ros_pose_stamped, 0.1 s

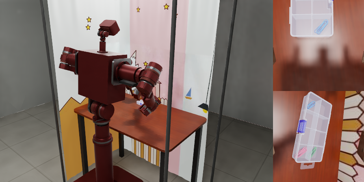R 480 66 113, 57 34 -75, 78 7 62, 74. L 550 175 87, -4 -44 -89, -99 16 -3, 74. Camera -1024 -1142 861, 72 60 -34, 64 -77 0
right_pose: {position: {x: 0.4799, y: 0.0655, z: 0.1132}, orientation: {x: 0.595, y: 0.722, z: 0.333, w: 0.118}}
right_gripper: {position: 0.0735}
left_pose: {position: {x: 0.5497, y: 0.1746, z: 0.0866}, orientation: {x: 0.629, y: -0.743, z: 0.159, w: 0.165}}
left_gripper: {position: 0.0738}

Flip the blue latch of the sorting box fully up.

right_pose: {position: {x: 0.4797, y: 0.0658, z: 0.1131}, orientation: {x: 0.595, y: 0.722, z: 0.333, w: 0.118}}
right_gripper: {position: 0.0740}
left_pose: {position: {x: 0.5476, y: 0.1766, z: 0.0917}, orientation: {x: 0.630, y: -0.744, z: 0.155, w: 0.162}}
left_gripper: {position: 0.0740}
